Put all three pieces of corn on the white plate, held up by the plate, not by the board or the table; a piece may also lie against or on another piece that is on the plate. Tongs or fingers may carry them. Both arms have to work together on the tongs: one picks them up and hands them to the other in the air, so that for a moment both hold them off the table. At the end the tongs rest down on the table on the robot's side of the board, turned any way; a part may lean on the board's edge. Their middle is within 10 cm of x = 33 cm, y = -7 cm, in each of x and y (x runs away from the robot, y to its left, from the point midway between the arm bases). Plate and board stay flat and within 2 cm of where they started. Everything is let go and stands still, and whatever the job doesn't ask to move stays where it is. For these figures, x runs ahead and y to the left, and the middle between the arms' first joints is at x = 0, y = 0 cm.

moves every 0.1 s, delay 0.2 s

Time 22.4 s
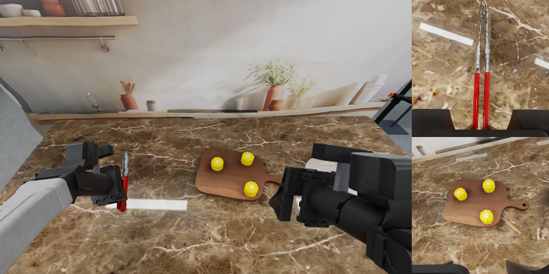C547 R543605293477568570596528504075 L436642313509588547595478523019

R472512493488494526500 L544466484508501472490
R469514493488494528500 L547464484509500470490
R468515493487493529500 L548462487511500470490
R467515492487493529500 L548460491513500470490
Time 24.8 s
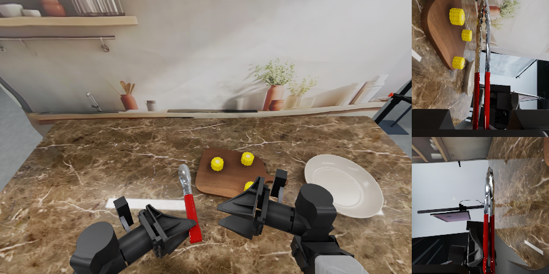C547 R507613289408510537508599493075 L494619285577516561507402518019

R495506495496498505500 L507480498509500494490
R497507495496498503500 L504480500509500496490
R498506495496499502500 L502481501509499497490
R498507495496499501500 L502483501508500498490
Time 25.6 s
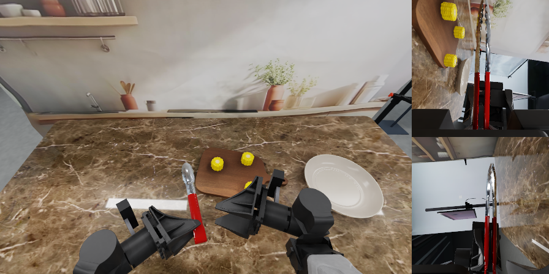C547 R506611289407505535502600493075 L497617284577510562501401516019

R498510495495499500500 L502485499507501498490
R498510496495499500500 L502485499508501499490
R498510496495499500500 L502485499508501499490
R499510496495499500500 L502485499508501499490
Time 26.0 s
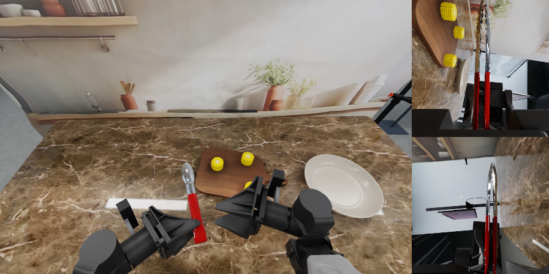C547 R506611289407504535502600493075 L497617284577510563500401516019

R499510496495499500500 L502485499508501499490
R499510496495499500500 L502485499508501499490
R499510496495499500500 L502485499508501499490
R499510496495499500500 L502486499507501499490
R499510496495499500500 L502488499506501499490
R499509497496499500500 L501491499504501499490
R499506498497499500500 L501492499504501499490
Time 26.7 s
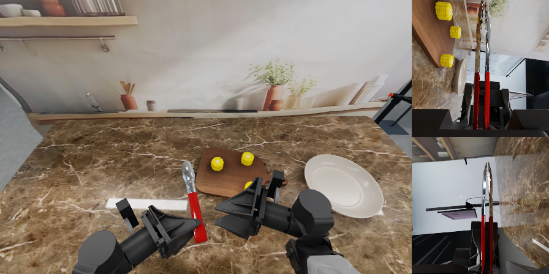C547 R506612289407505535502600492075 L497616284578508562500401513019

R499502499 L501493499
L500494500
L500495500
L500496500
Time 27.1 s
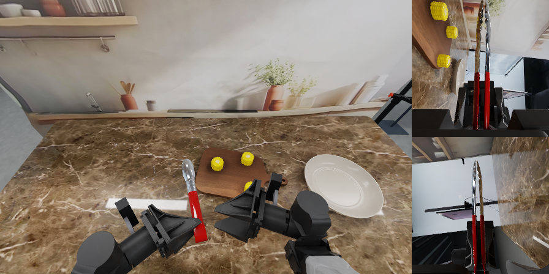C547 R505614288406506534502599489075 L497615284578506563499401511019

L500496500
L500496500
R492500504 L500496500
R485500508500499500500 L500496500
R475500515500498500500 L500496500
R470496523502499501500 L500496500
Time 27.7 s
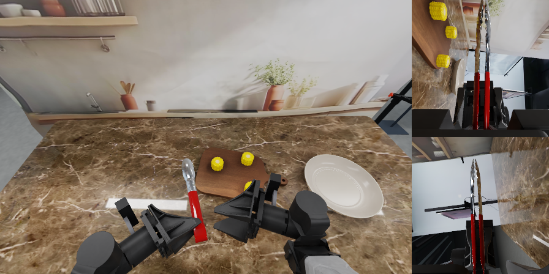C547 R503615287405506532502599488075 L497615284578506563499401510019

R472493526503501501500 L500496500
R476493524503502501500 L500497500
R484492521504503501500 L500497500
R489491518504503501500 L501497499
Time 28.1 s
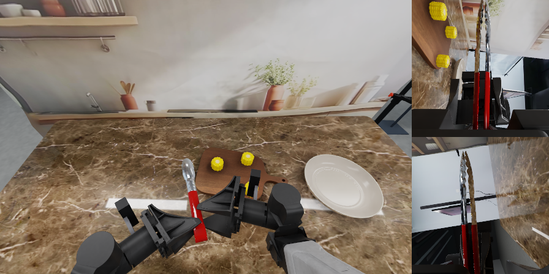C547 R493616291404507527503599486075 L497615284578506563499401510019

R494491514504503501460 L501497499
R497491512504503501460 L500498500
R499492510504503501460 L500498500
R500493509503503501461 L500497500
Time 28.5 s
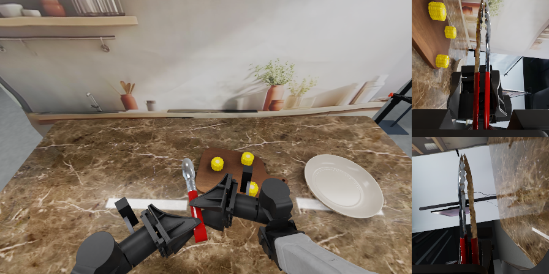C547 R491616294404507527503599486050 L497614284578505563499401510019

R500498507501502500479 L501494500
R500499507500502500481 L501494500
R500499507500502500481 L501494500
R500499507500502500481 L500494500
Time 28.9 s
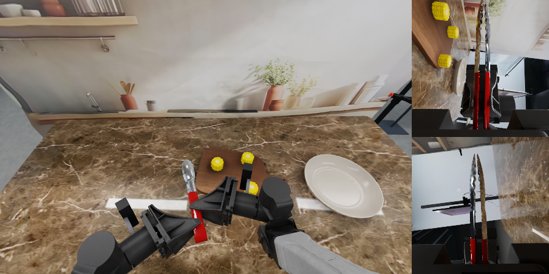C547 R490615294404505527502599489020 L497615284578507563499401512019

R500499507 L500494500
R500499507 L500494500
R500499506 L501494500
R501499506 L501494499
R501499505 L501494499502501500527
R501499505 L501494499502501500527
R501499505 L501494499502501500525
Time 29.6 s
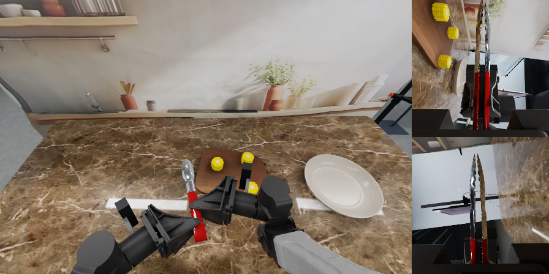C547 R490615294404505527502599489020 L497615285577507563499401511020

R501496504
R501494503503501501490 L501504500
R501495501503501500490 L501504500
R501495501503501500490 L501504500
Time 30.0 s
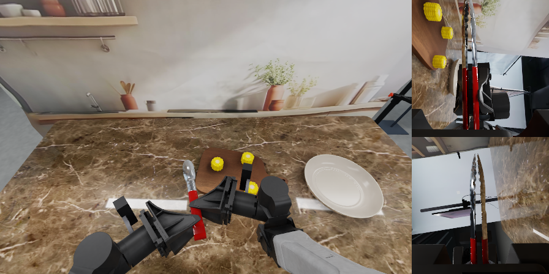C547 R490616295404507529503599486020 L497613284578504563499400508045

R501495501503500500490 L501504500
R501495501503500500490 L490503491498500503530
R501495501503500500490 L479503482498500505530
R503497499505499498490 L469504475498500508518
R505498498508497496490 L463513471495500511500
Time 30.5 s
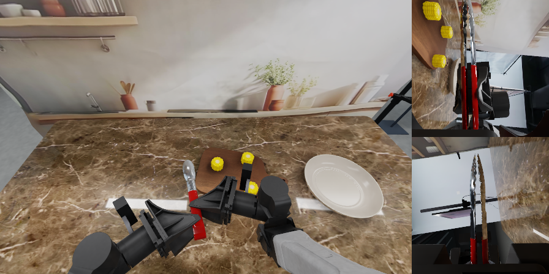C547 R490616296405507529503599486020 L496611283578503562499400506066

R506500497509496495490 L469522473492501512500
R510502494512493491490 L471528477489502517500
R514504492516490488490 L470532481488503521500
R516505489519488485490 L469528487488502524500
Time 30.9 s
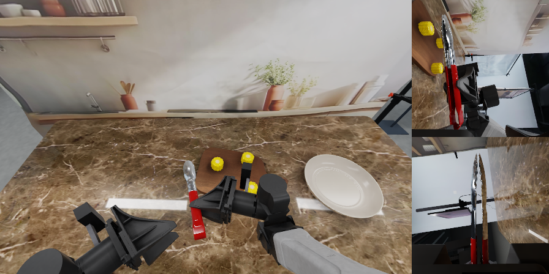C547 R491618296405510528507599488019 L484605277575504566508400497074

R517506486520486483490 L470523489491502525500
R517508482519485483490 L474524488491503525500
R518511480518484482490 L474526488490503525500
R519513479517484483490 L474526491490502526500
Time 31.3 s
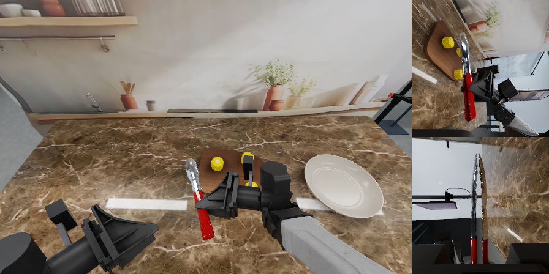C547 R495620297405522521524597507019 L473606277570524568535406497074

R519514479517485483490 L474526493491501526500
R519516480517485483490 L473526495491499527500
R520519482516486482490 L471525497492498527500
R520520485516487481490 L470523499492497528500
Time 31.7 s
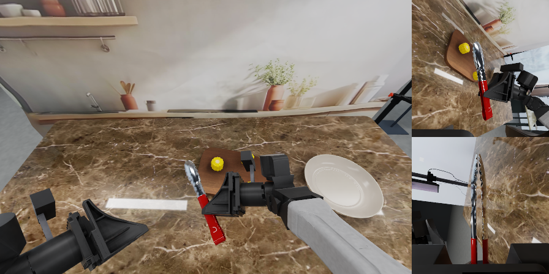C547 R499623293407535513538589527019 L466606277563540567557418496074

R520520487516487481490 L469522500493497528500
R521521488516487481490 L468520500494497528500
R520520490517487481490 L467520500494497528500
R520518492518487481490 L467519500494497528500
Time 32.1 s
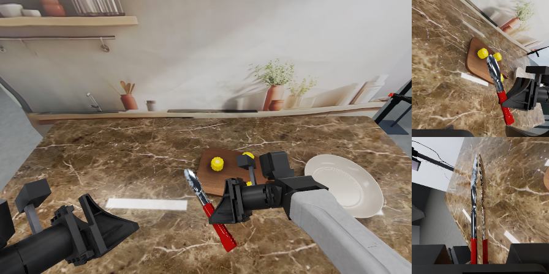C547 R504627290413548509547577543019 L459607279551552569574433496074

R520516493518487481490 L467518501494497529500
R519513494519486482490 L468517501494497529500
R518510494520486482490 L467516501494497529500
R518508494521486482490 L466515501494497529500
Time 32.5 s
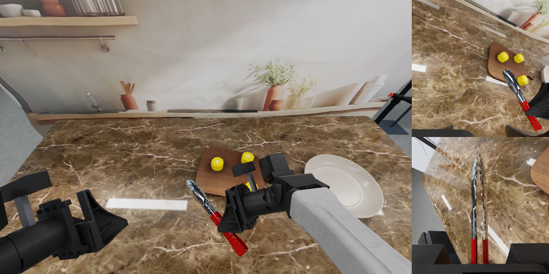C547 R510635287424564506555559559019 L450608282533562571590457496074

R518510493521486482490 L465514501495497529500
R518514492520486482490 L465513501495497529500
R518518493519486482490 L465512501495496529500
R518521497520487482490 L473511500495497521500
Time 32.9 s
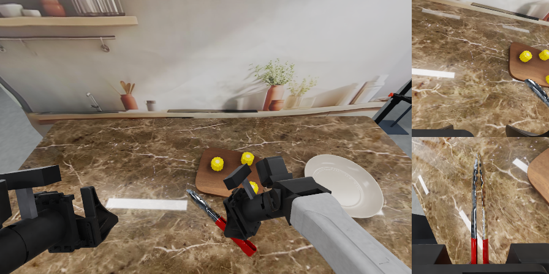C547 R514638285433574509555541573019 L443608284517567572598479497074

R517522500521487482490 L480510498495497514500
R512514504518490487490 L487509498495497508500
R508513507515492491490 L491509498496498505500
R505511510514494494490 L494509498496498503500
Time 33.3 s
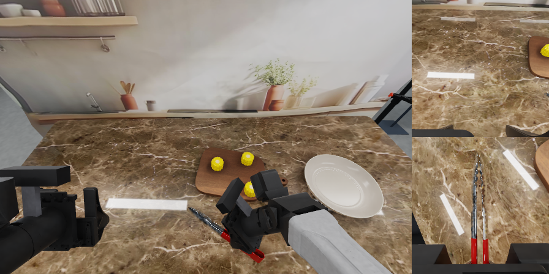C547 R519646281446583511550522584019 L437608285504569572600497498074

R503512508512495495490 L495509498496499502500
R501510506510496496490 L495509498496499502500
R500506507510496498490 L496509498496499502500
R500505507509496499490 L496509498496499502500
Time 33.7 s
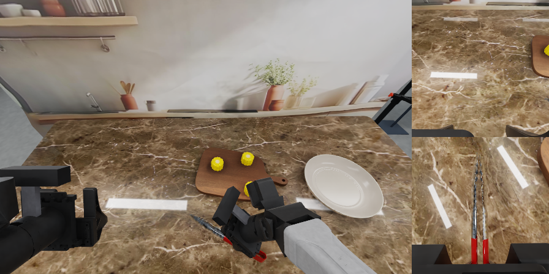C547 R521652281453587514547511588019 L436609285502569572600499498074

R500505505508497499490 L496509498496498502500
R500506504508497498490 L496509498496498502500
R499506504507497498490 L496509498496498502500
R499503503506497499490 L496509498496499501500
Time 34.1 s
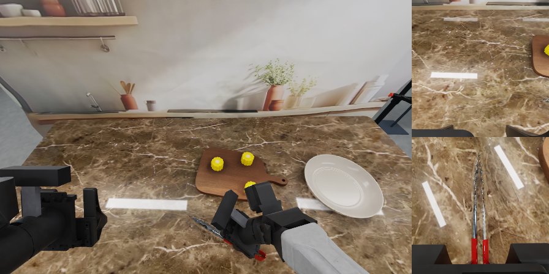C547 R522654282454587517546507589019 L436609285502569572600499498074

R498500504506497500490 L497509498496499501500
R499499503505498501490 L497508498496499501500
R499499502504498501490 L497508498496499501500
R499499501504498501490 L497507498496499501500
